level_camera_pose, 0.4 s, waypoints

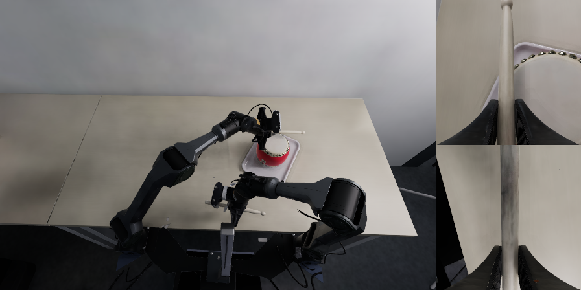R 55 849 277, -12 99 2, 21 1 98, 13. L 214 762 560, 66 68 32, -2 44 -90, 14. Camera 917, 0 84 55, 100 1 0
R514712319488599502521501598013 L553690390566568532498544410014

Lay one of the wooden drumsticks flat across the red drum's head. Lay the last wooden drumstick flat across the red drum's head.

R514712319488599502521501598002 L554699390566568530497543410000
